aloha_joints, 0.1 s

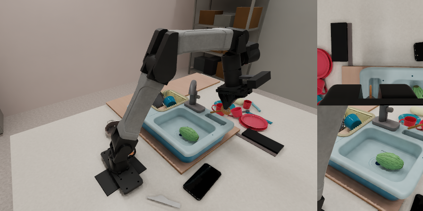R joints -14 118 118 -80 15 74, 408 -103 167, 10 -29 -95, -100 -3 -9, 2. Camera -133 -405 508, 51 69 -51, 80 -59 0
[-0.238, 2.066, 2.056, -1.391, 0.266, 1.289, 0.03]

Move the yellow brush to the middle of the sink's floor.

[-0.233, 2.053, 2.082, -1.410, 0.263, 1.286, 0.00]
